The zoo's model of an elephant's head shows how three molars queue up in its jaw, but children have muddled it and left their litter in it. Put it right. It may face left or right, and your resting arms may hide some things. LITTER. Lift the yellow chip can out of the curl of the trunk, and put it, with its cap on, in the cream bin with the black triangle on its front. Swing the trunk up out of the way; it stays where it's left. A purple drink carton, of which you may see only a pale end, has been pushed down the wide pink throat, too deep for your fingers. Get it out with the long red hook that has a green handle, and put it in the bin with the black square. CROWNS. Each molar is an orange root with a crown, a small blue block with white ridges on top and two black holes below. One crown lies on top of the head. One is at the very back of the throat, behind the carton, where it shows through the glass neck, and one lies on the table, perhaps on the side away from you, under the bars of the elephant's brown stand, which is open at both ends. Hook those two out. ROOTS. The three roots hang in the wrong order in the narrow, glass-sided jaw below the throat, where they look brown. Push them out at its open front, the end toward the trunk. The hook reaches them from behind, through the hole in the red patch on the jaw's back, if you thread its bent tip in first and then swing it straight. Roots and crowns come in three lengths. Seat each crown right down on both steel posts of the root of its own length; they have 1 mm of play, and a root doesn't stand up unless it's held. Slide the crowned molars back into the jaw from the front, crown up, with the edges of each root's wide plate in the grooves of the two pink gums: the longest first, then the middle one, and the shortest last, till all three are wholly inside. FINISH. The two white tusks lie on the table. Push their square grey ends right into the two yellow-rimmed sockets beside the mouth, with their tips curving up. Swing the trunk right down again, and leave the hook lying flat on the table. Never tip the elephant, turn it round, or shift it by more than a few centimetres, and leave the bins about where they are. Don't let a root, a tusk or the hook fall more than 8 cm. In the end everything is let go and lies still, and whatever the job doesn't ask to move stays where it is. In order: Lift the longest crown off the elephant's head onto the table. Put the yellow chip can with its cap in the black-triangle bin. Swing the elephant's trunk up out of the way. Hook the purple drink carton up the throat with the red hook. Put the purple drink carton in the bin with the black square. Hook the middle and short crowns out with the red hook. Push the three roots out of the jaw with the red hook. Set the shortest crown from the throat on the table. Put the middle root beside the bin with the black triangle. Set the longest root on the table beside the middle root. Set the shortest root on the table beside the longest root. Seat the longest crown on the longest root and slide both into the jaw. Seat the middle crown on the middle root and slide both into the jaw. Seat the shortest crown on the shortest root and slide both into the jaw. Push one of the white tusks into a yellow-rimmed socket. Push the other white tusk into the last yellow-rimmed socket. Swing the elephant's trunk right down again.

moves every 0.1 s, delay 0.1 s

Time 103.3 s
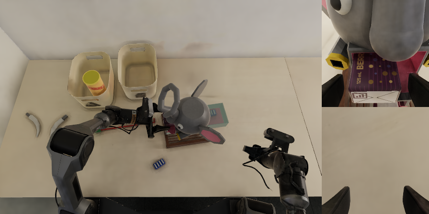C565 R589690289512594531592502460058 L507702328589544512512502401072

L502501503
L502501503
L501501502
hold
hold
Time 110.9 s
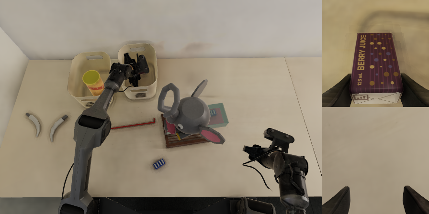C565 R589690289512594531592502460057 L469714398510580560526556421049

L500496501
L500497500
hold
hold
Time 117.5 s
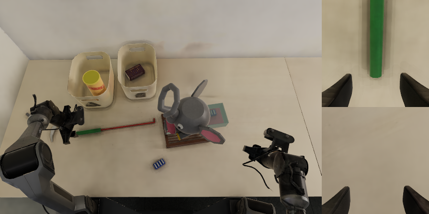C565 R589690289512594531592502460057 L406717321504600506514505401053

L501502497497502499500
L501502497497502499500
L501502497
hold
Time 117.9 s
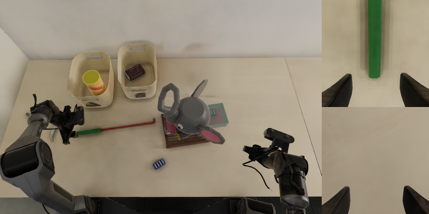C565 R589690289512594531592502460057 L406717321505600504513503401053

hold
hold
hold
L500509501501500500487
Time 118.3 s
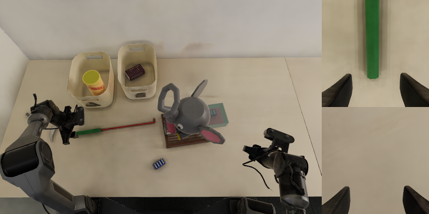C565 R589690289512594531592502460057 L406718321505600503512502401053

L501516502500500500487
L501520502501500500494
L501515501
L502513501
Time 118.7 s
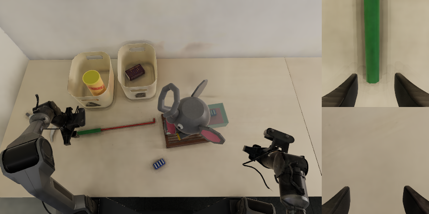C565 R589690289512594531592502460057 L406722321505600502512502401040

L503512501
L503512501
L503512501
L504511501
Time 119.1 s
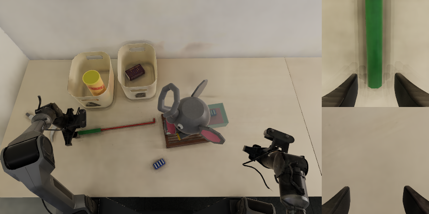C565 R589690289512594531592502460057 L406725321505600503512502401040

L504511501
L504511501
L504508501
L504505500
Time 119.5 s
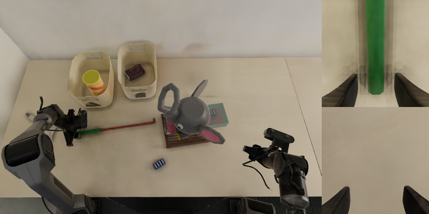C565 R589690289512594531592502460057 L406728321505600503512502401040

L504503500
L504502500
L504502500
L504502500
L503502500
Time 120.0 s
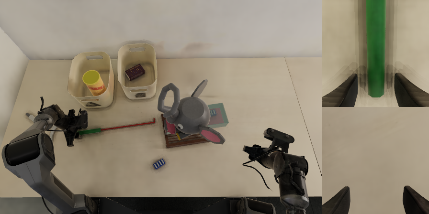C565 R589690289512594531592502460057 L406728321505600503512502401040

L502501500
hold
hold
hold
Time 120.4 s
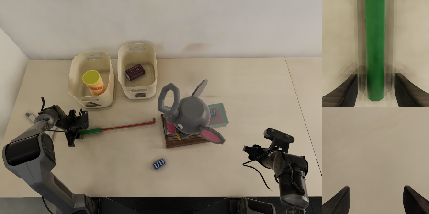C565 R589690289512594531592502460057 L407729321506600503512503401040

hold
L500499500500500500468
L500499500500501500468
L500500500500501500482
L500499500500500500491
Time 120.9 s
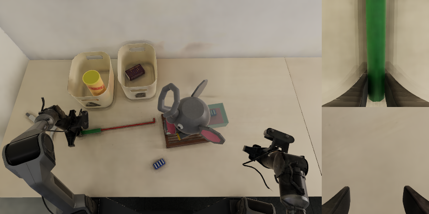C565 R589690289512594531592502460057 L407729321506600503512503401017

L500499500500500500491
L500500500500500500491
L502477496
L504455491502500500490
L512446476507500501490
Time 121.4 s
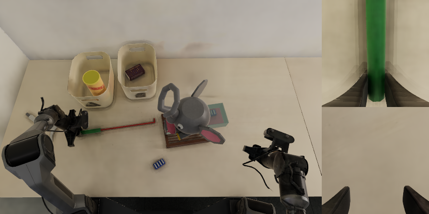C565 R589690289512594531592502460057 L407726321506600504512503401017

L518449462511499502490
L523456453514498502490
L524459453515498502490
L515472471511499502490
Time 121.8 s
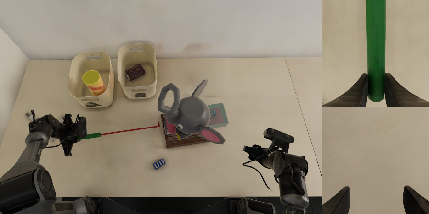C565 R589690289512594531592502460057 L414709308504599516512515402017

L506486488506499501490
L500495498
L500498500
L499498500
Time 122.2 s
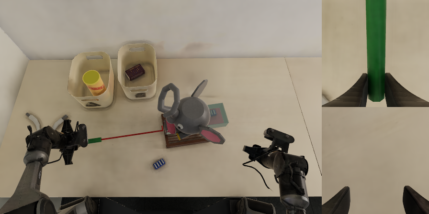C565 R589690289512594531592502460057 L416704303502597522512522403017

L499498500
L499498500
hold
hold
hold
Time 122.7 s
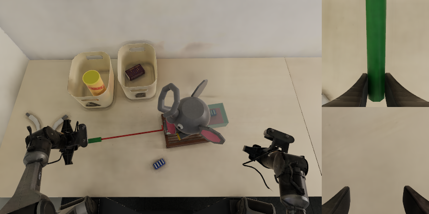C565 R589690289512594531592502460057 L416704303502597523512523403017

hold
L509499502
L518498504501500501490
L528498506
L534499505
L537500507
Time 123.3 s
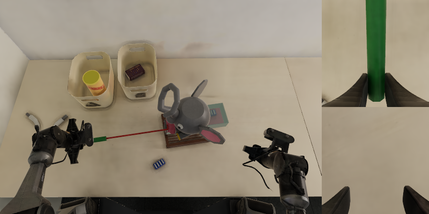C565 R589690289512594531592502460057 L423703304503597523512523403018

L538500507
L539500508
L540499510
L540499512
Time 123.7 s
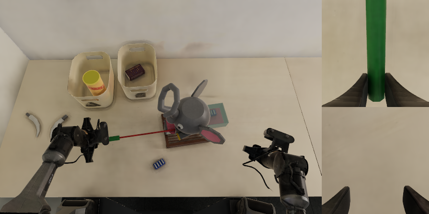C565 R589690289512594531592502460057 L436703305502597523511522403018

L541499513
L541500513
L542500513
L542500512
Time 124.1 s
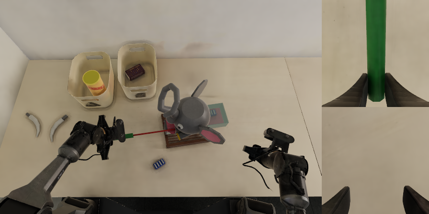C565 R589690289512594531592502460057 L450703308501597523512522403018

L542499512
L540500510
L534500509
L528501507
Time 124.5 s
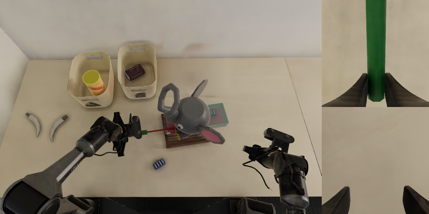C565 R589690289512594531592502460057 L465703311501597524512523404018

L517501505
L514501504
L514501505
L515501505
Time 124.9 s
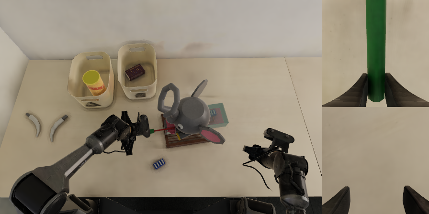C565 R589690289512594531592502460057 L470703312501597524513523404018

L511501504
L509501504
L509501504
L510501504
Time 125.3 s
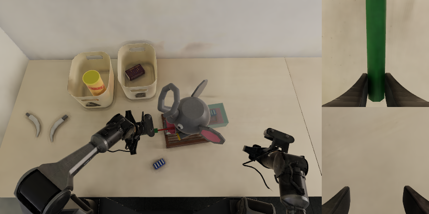C565 R589690289512594531592502460057 L473703312501597523513523404018

L510501504
L510501504
L507501504
L505501503
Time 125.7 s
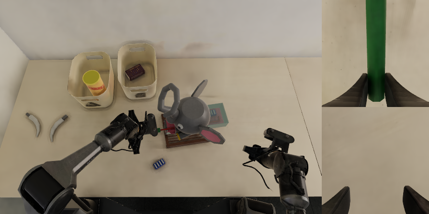C565 R589690289512594531592502460057 L476703313501597523513523404018

L503501503
L502500503
L502500503
L502500503
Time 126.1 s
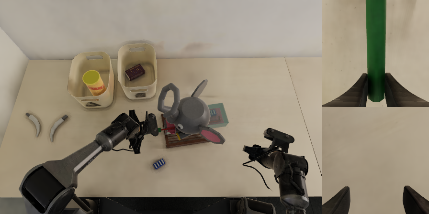C565 R589690289512594531592502460057 L476703313501597523513523404018

L502501502
hold
hold
hold
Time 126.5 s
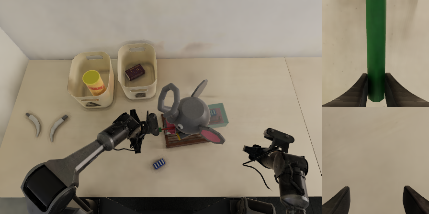C565 R589690289512594531592502460057 L477703313500597524512524404018

hold
L501501503500501499490
L501502506
L500503510
L500503513
L499502515
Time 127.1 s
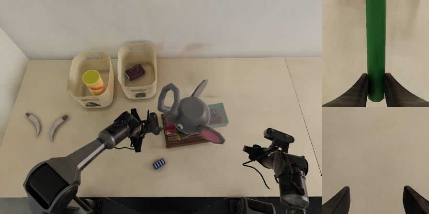C565 R589690289512594531592502460057 L477704315499597524511523403018

L500502516
L499503516
L499503515
L499503510
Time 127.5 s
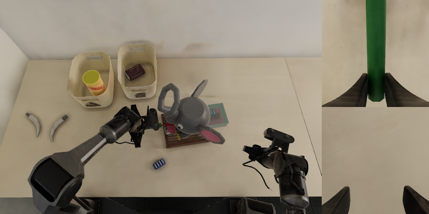C565 R589690289512594531592502460057 L476705319500597524510524403018

L500502506
L495502502
L489502500
L481503498
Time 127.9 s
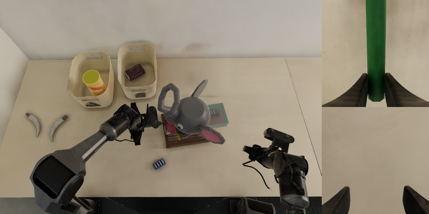C565 R589690289512594531592502460057 L476705321500597524511524403018

L474503495
L468501494
L465500493
L464500493
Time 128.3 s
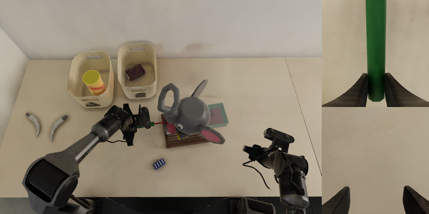C565 R589690289512594531592502460057 L468706320500597523512523403018

L465500493
L465500493
L465499493
L465499493
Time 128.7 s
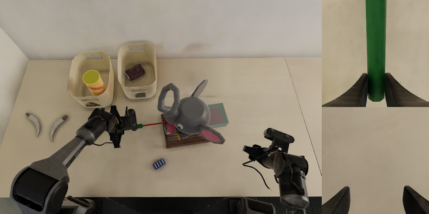C565 R589690289512594531592502460057 L456707318500597523511522403018

L466499493
L467499494
L467498494
L469498495
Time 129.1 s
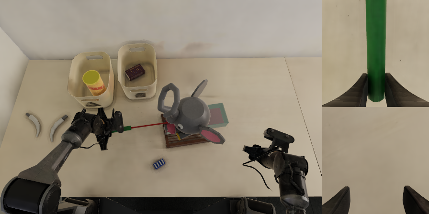C565 R589690289512594531592502460057 L444707316501598522511522403018

L473499495
L478499495
L486499496
L489499497
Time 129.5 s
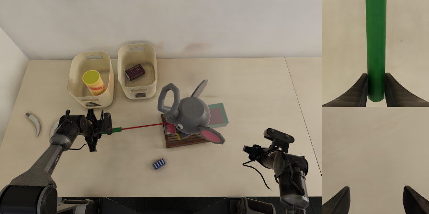C565 R589690289512594531592502460057 L435706315501598522511522403018

L490499498
L490499497
L490499497
L491500497
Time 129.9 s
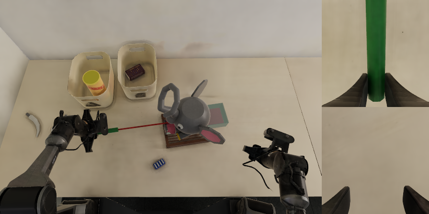C565 R589690289512594531592502460057 L431706315501597522511522403018

L491500497
L492499497
L495499497
L498499497
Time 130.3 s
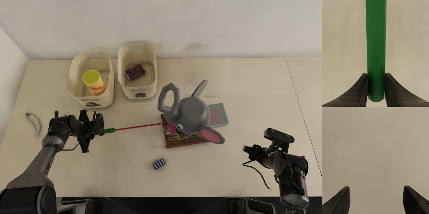C565 R589690289512594531592502460057 L429706314502597523511522403018

L499500497
L500500498
L500500498
hold
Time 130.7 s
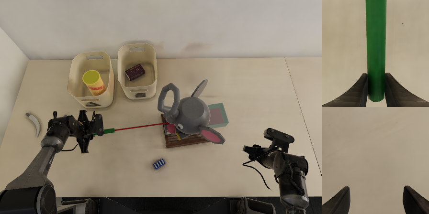C565 R589690289512594531592502460057 L428706314502597523511522403018

hold
hold
hold
hold
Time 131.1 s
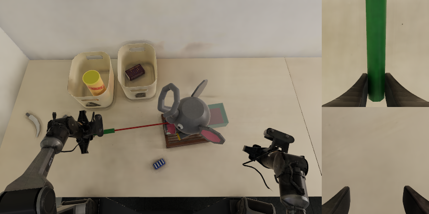C565 R589690289512594531592502460057 L428706314502597523511523403018

L503496497
L507491495
L508489486
L508490477
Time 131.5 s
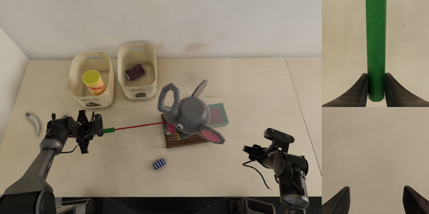C565 R589690289512594531592502460057 L429704314502597526512525404018

L493494474497500500490
L480497477497500501490
L467499482497501501490
L462500486
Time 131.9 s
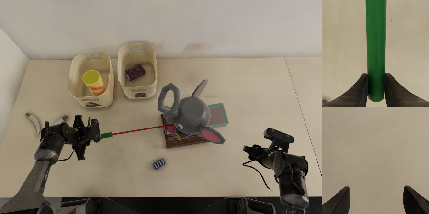C565 R589690289512594531592502460057 L426702307502597525513525404018

L466513492494502499490
L472525497491502499490
L482526500490501498490
L488530504490501499490
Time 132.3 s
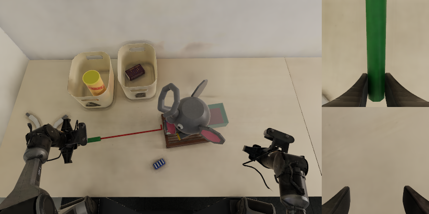C565 R589690289512594531592502460057 L415706304503598519512519403018

L491531508490501499490
L492532508490500500490
L493528507491500500490
L494522506492500501490
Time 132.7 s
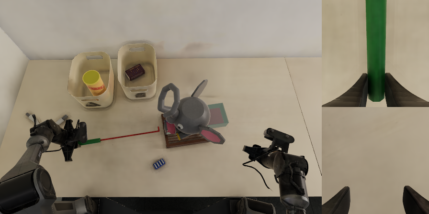C565 R589690289512594531592502460057 L412716305504600509513508401018

L498518505495501501490
L501515503497501501490
L502514502
L502513501
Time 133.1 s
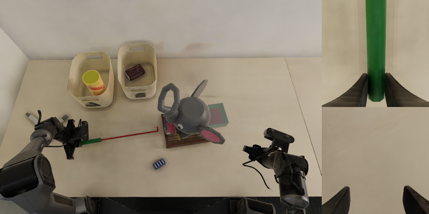C565 R589690289512594531592502460057 L411721307504600505513505401018

L503513499
L504513498497501500490
L505513497497501499490
L504511497
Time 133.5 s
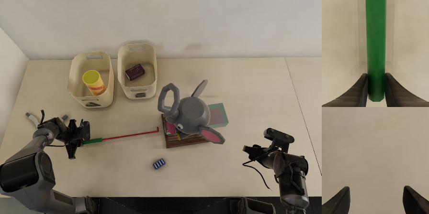C565 R589690289512594531592502460057 L411724308503600506513505401018

L503508497
L503506497
L503505497
L503504497
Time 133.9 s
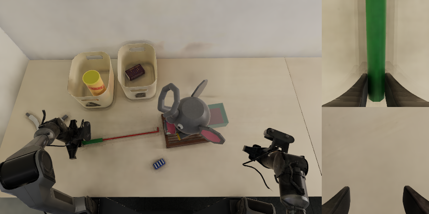C565 R589690289512594531592502460057 L411725308503600505513505401018

L504505496
L503503497
L502502498
hold
